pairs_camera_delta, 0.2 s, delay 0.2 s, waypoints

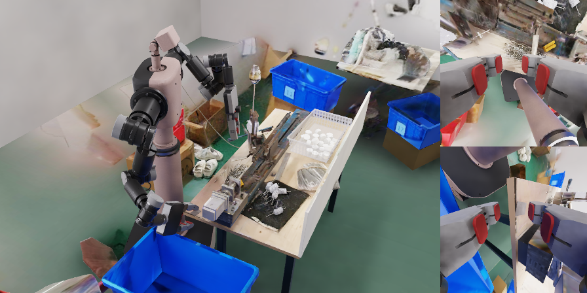R -135 340 1893, 41 11 91, 32 -95 -2, 71. L 83 -60 2101, 13 90 42, -25 44 -86, 50. Camera 1346, 0 -83 -56

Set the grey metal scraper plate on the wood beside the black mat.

R: position x=+1 y=+14 z=+7 rotation rx=+0.1 ry=-0.3 rz=-0.2 grip=+1 | L: position x=+0 y=+1 z=+0 rotation rx=-0.3 ry=-0.5 rz=-0.6 grip=+3
